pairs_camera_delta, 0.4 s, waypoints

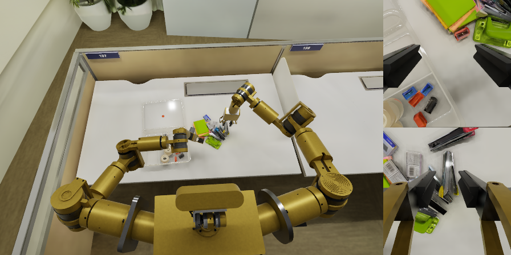R 230 -22 1360, 2 30 95, 100 9 -5, 34. L 14 67 1306, 18 13 97, 92 32 -22, 78. Camera 1266, -1 -47 -89

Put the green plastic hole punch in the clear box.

R: position x=+0 y=+0 z=+0 rotation rx=+0.0 ry=+0.0 rz=-0.1 grip=+1 | L: position x=+107 y=+24 z=-24 rotation rx=+7.3 ry=+6.0 rz=+7.0 grip=+1
